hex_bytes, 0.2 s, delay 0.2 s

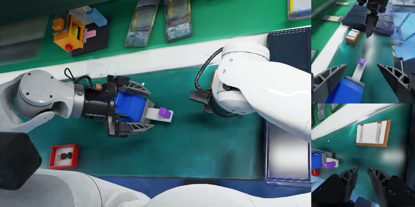R -217 759 322, -42 89 19, 87 45 -19, 27. L -380 712 343, 63 78 5, 8 0 -100, 78. Camera 817, -41 82 41, 89 45 0

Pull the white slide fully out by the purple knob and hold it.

89F7798218B791B667A85800800800800800800000
